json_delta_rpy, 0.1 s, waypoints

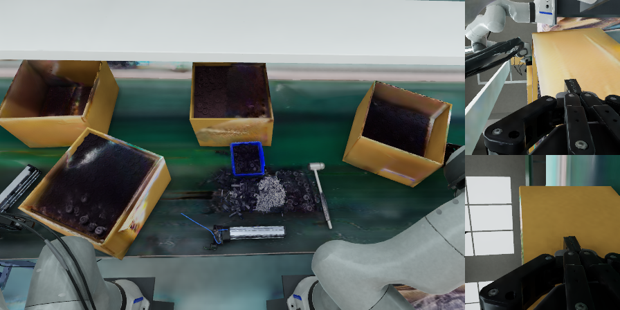R 519 -848 121, 99 -10 -13, -13 1 -99, 0. L 209 563 139, -13 -99 -11, 1 11 -99, 0. Camera -8 -11 942, 50 -4 -87, -2 -100 3

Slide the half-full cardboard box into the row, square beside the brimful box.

{"right": {"position": {"x": 17.0, "y": 27.0, "z": 4.1}, "rotation": {"roll": 0.3, "pitch": -0.5, "yaw": 1.3}}, "left": {"position": {"x": 0.3, "y": 0.1, "z": 0.1}, "rotation": {"roll": -0.1, "pitch": 0.1, "yaw": 0.0}}}
